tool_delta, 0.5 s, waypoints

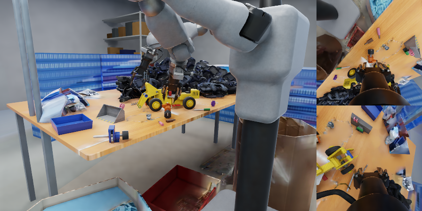R -138 171 1253, -40 92 0, -87 -38 32, 71. L 53 211 1001, -14 83 53, -99 -14 -4, 47. Camera 295, 0 23 97, 100 0 0

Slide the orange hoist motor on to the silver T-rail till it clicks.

R500501500500500500501 L533505511516472494501
